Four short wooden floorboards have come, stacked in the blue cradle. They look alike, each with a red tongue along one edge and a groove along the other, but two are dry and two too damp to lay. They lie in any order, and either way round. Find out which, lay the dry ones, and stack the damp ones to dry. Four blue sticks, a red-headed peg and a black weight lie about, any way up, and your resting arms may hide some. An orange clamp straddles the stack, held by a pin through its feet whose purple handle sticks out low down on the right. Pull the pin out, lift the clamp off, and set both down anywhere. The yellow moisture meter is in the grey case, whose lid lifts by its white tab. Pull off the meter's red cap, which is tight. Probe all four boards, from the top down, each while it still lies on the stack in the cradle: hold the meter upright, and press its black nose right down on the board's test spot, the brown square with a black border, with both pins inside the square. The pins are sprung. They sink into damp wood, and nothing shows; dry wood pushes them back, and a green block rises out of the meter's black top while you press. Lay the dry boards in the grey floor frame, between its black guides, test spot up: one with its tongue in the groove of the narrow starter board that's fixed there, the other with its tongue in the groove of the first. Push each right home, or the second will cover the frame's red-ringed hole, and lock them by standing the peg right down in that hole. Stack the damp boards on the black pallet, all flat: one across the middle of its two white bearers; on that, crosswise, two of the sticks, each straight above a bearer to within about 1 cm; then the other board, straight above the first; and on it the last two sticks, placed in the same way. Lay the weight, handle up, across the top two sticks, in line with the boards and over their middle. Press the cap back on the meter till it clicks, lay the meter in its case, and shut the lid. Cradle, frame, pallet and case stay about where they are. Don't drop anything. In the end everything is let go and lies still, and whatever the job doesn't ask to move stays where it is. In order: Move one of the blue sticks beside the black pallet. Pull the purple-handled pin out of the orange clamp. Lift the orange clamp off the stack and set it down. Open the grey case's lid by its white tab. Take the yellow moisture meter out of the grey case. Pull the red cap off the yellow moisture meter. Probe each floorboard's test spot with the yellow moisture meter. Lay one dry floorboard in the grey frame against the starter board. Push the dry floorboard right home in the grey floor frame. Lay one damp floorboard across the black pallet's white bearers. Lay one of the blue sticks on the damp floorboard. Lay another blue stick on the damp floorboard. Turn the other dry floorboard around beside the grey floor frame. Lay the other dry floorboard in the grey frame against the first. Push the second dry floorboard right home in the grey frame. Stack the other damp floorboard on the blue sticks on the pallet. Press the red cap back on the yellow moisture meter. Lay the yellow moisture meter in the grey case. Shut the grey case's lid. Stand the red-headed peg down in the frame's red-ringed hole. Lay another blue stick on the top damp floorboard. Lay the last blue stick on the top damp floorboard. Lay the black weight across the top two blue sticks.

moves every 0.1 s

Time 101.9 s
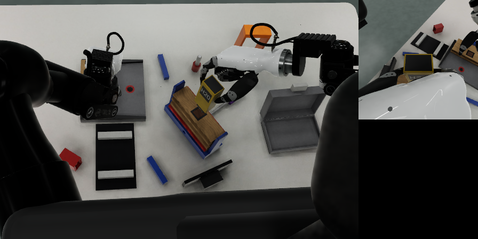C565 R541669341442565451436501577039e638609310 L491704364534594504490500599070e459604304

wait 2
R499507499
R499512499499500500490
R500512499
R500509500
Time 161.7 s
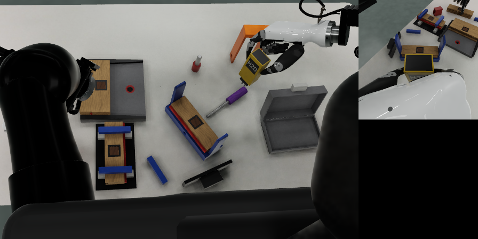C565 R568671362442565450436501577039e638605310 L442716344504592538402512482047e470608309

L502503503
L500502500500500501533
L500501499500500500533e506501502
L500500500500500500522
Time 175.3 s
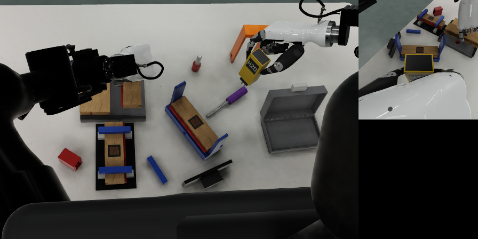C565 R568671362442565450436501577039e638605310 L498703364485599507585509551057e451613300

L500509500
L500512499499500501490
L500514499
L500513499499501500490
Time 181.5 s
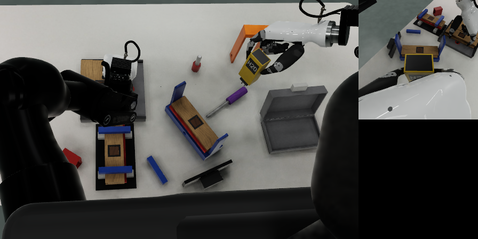C565 R568671362442565450436501577039e638605310 L500713365534594503489501599076e463615306

L497499500e505493502
L497500499e506492503
L501497501
L499499500
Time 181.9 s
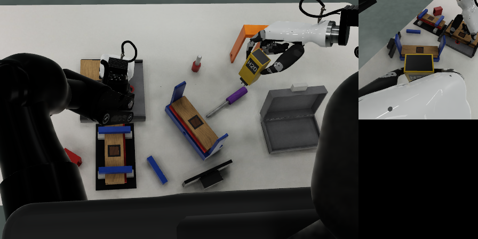C565 R568671362442565450436501577039e638605310 L498713365534594503489501599076e463613307

hold
hold
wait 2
L504499500
L507498501
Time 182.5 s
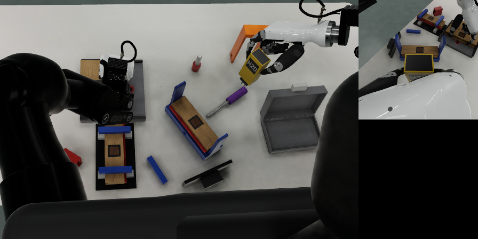C565 R568671362442565450436501577039e638605310 L498712365534594503489501599076e464613307

L508498501
L507493501
L505487500e509484503
L504484501e509480503
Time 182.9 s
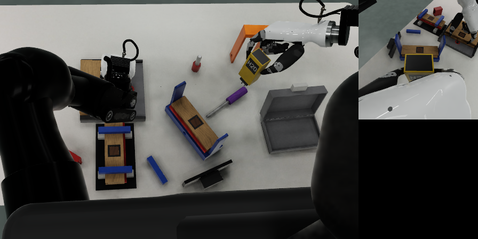C565 R568671362442565450436501577039e638605310 L499710364533594503488502599076e465610307

L507486504
L505489502
L504488500
L502491501e505489501
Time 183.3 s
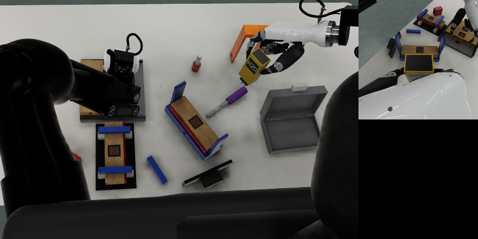C565 R568671362442565450436501577039e638605310 L500705365534594503489501599076e466605307

L501495501e506494501
L504498500
L504499500
L503500500
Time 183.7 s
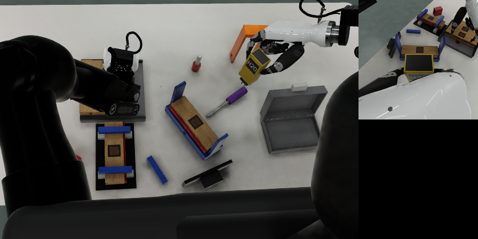C565 R568671362442565450436501577039e638605310 L500704365533594503489501599076e467604308

L503500500
hold
hold
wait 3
R491502496e497499502
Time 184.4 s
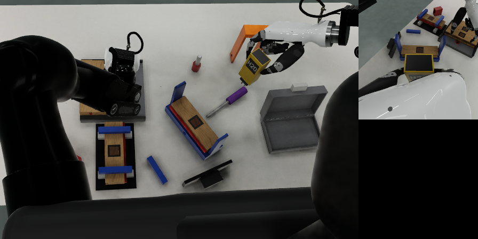C565 R568671362442565451436501577039e638605310 L501704365534594503489501599076e468604308

R471508486502498500490e491497505
R448514471503496501490e484495509
R439517457501496501490e479494511
R446519450499499500490e478493510
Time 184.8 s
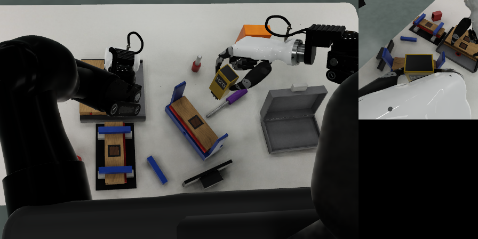C565 R548677350442566452435498576039e633603313 L501704365534594503489501599076e468604308

R462517453497501499490e481493508
R480512467497501499490e487495505
R492505486e494498502
R498502496
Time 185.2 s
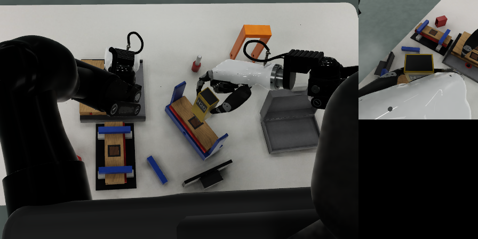C565 R541681340441565451437501577039e628601315 L501704365534594503489501599076e468604308

hold
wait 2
R499507499
R500512499499499500490
R501511500
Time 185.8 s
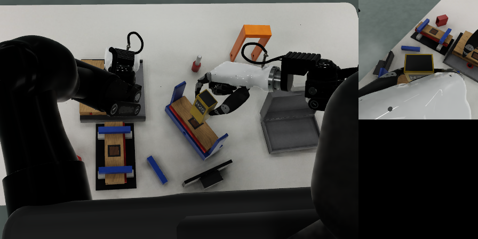C565 R541683340442564451436501577039e627602315 L501704365534594503489501599076e468604308

R500509500
R500509500
R500509499
R501509500
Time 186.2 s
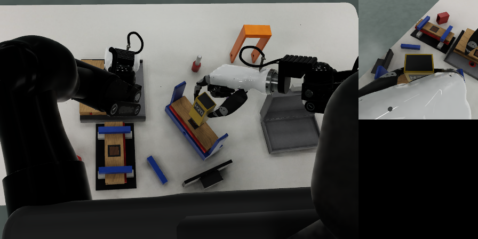C565 R541687340442564450436501577039e626605316 L501704365534594503489501599076e468604308

R501508500
R501507500
R500507500
R500505500
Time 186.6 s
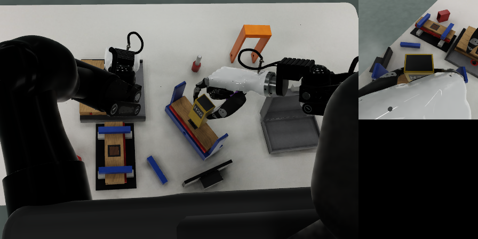C565 R541689340442564450436501577039e626607316 L501704365534594503489501599076e468604308

R500503500
R501502499
R501502499
R501502499
R501502499
R501502499
R501502499
R501502499
R501502499
R501502499
R501502499
R501502499
R501496499
R501491499
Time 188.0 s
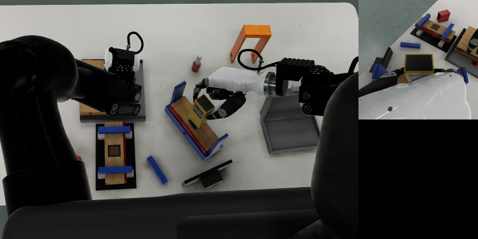C565 R541688339442564450436502577039e626606316 L501704365534594503489501599076e468604308

R505480504
R509472510
R518479518
R525488522
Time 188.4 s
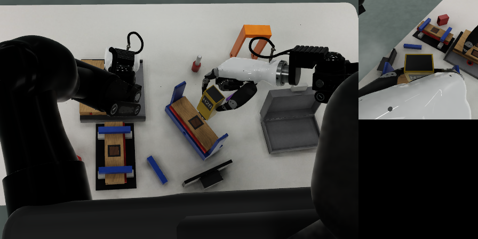C565 R546681343442564449435502576039e629601314 L501704365534594503489501599076e468604308

R529493526
R529494525
R529495524
R527496521
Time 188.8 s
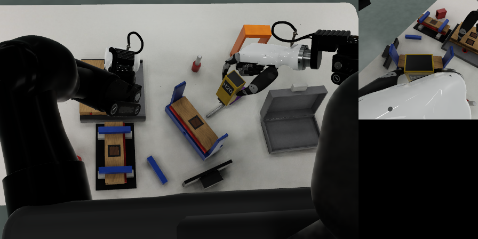C565 R556679351442564449435502576039e632601313 L501704365534594503489501599076e468604308

R518497515
R515497513
R514497511
R513498511
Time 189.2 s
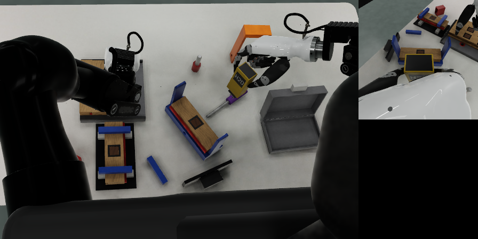C565 R563678356442564450436502576039e633601312 L501704365534594503489501599076e468604308

R510498509
R508498507e506507498
R506499505e506508497
R506498506
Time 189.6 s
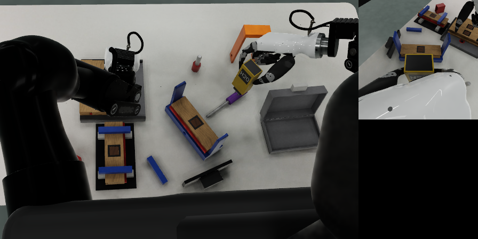C565 R566678359442564450436502576039e635603312 L501704365534594503489501599076e468604308

R506497506
R506497506
R506498505
R503498503
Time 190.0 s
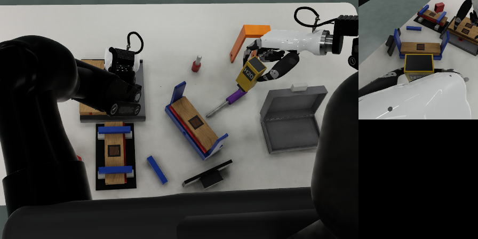C565 R568677361442564450436502577039e635604312 L501704365534594503489501599076e468604308

R501499502
hold
hold
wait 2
L509497498500504500500e501498500
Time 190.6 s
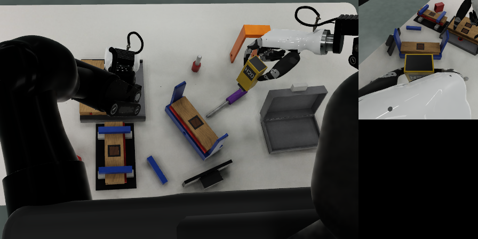C565 R569677361442564450436502577039e635604312 L502704365534594503490501599076e468603308

L532488493500516500500e504492500
L559477483499531502500e508485500
L571468472499541504500e512478500
L568465463500545508500e514475498
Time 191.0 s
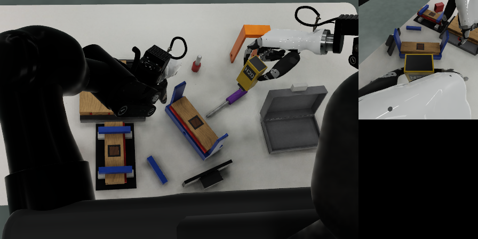C565 R569677361442564450436501577039e635604312 L525694355526595486537503593076e471597308

L556465459502544511500e514474497
L540470460503540513500e513476496
L524477469504531512500e510481496
L511486482503518508500e506488497
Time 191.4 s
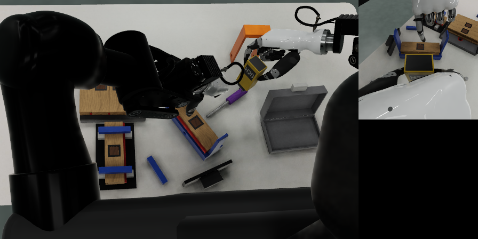C565 R569677361442564450436501577039e635604312 L540684340502598483577510563076e475589306

L503495493501507503500e503495499
L501499498
hold
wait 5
L499506500
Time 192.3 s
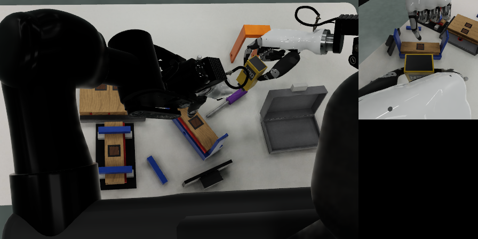C565 R569677361442564450436501577039e635604312 L541683339500599483579511560076e476588306

L500511500
L500514500
L500515500
L500516500
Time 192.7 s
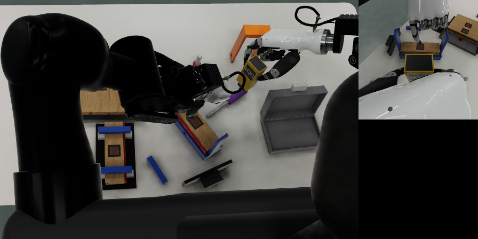C565 R569677361442564450436501577039e635604312 L541688339499599484580510560076e477591307

L500510499
L500510499
L500513500
L500516500e498517504
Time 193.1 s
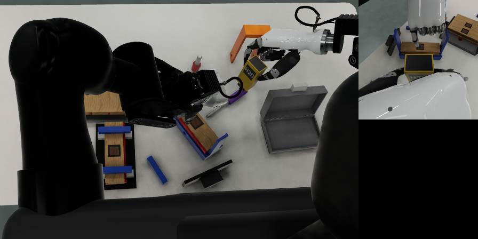C565 R569677361442564450436501577039e635604312 L541692339499599483580510560076e478594308

L500510500e495514503
L499511499
L498512501
L499515500
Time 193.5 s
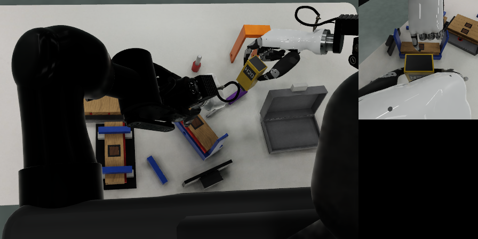C565 R569677361442564450436501577039e635604312 L541698339499599483580510560076e477600309

L500510499
L500510499
L500513500e497516501
L500516500e497519501
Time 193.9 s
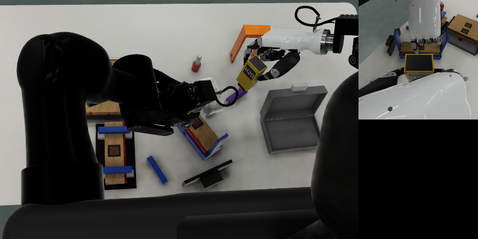C565 R569677361442564450436501577039e635604312 L541702339499599484580510559076e477604310

L499511499
L499510499
L500513500
L500516500
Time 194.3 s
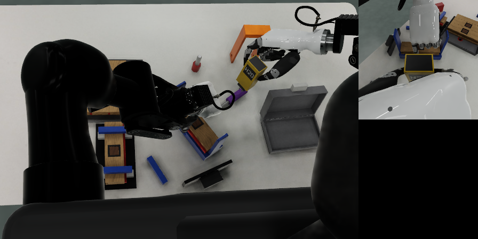C565 R569677361442564450436501577039e635604312 L541707339499599484580510560076e477608310

L500510499
L500507499e495513499
L500508500e494515499
L496508500500498501460
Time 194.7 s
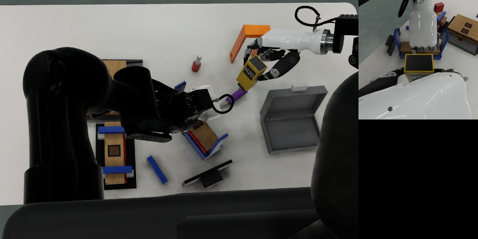C565 R569677361442564450436501577039e635604312 L541710339499599484580511559064e477613310

L497503500500499500460
L500500500500500500460
L499501499499499500460
L499501499499499500460
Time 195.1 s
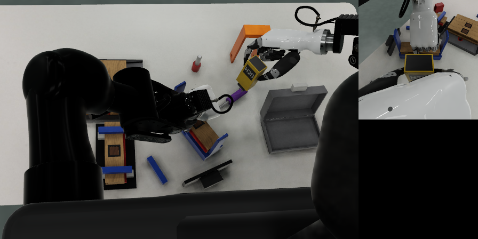C565 R569677361442564450436501577039e635604312 L541710339499599484579510560045e477613310

L499501499500500500460
L499499499
L499496499
L495496497
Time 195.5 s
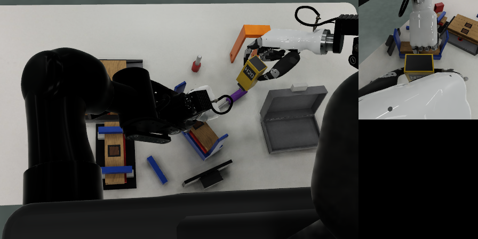C565 R569677361442564450436501577039e635604312 L540710338499599484580511560045e476613310

L493496496
L492497495
L493497496
L495497498e490502498
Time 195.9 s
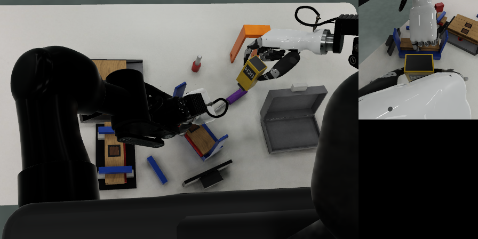C565 R569677361442564450436501577039e635604312 L538709336499599484580511559045e473612309

L495497499e490503498
L493499498
L494499498
L495499499
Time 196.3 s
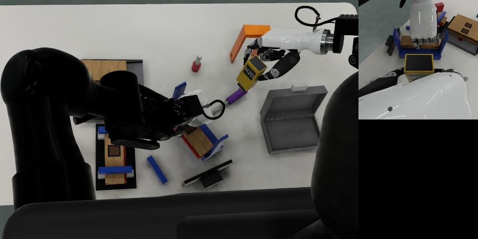C565 R569677361442564450436501577039e635604312 L536709334499599483580511560044e470612309

L496498499
L496498499
L496498499
L496498500
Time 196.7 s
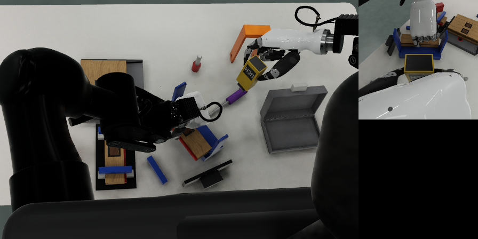C565 R569677361442564450436501577039e635604312 L534709333499599483580511560044e469612308

L497498500
L497498501
L497498500
L497498500
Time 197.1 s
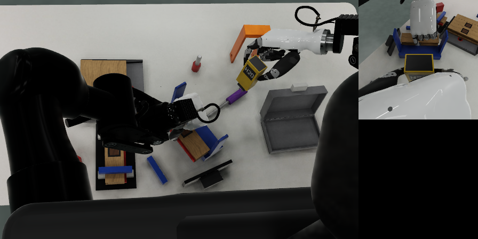C565 R569677361442564450436501577039e635604312 L533709332499599483580511560044e468611308

L497498500
L496498501
L496498500
L497498501
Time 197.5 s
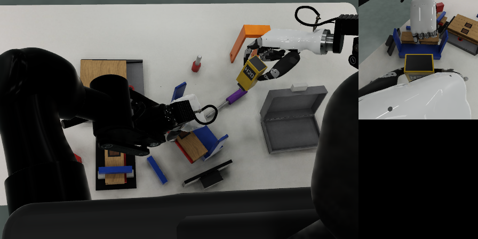C565 R569677361442564450436501577039e635604312 L532709331499599483580511560044e467611308

L499498502
L499498502
L500498502
L500498503
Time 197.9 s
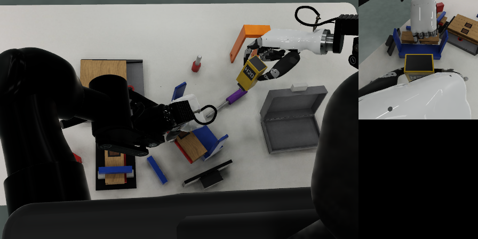C565 R569677361442564450436501577039e635604312 L531708331499599483580511560044e466611308

L500498502
hold
hold
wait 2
L499499501e498499499
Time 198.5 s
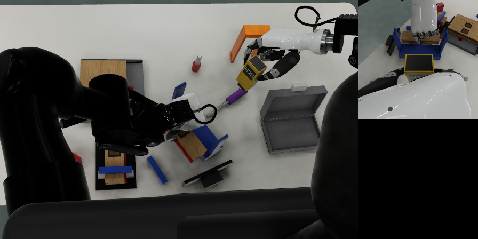C565 R569677361442564450436501577039e635604312 L531708332499599484579510560044e465610307

L495496502500503499490e491497497
L488492502500507497490e482493493
L480488503501510497490e474489488
L471486501501512498490e469487484
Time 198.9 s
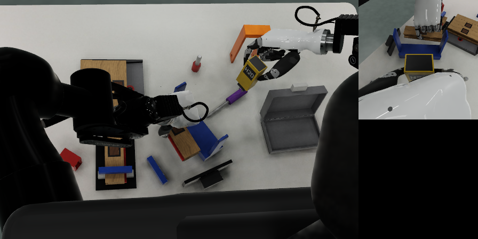C565 R569677361442564450436501577039e635604312 L527705332501599485586507551044e460608305

L463486497501514499490e465486479
L456487492501515501490e464486475
L452489486500515503490e466487472
L449491482499514505490e469488471
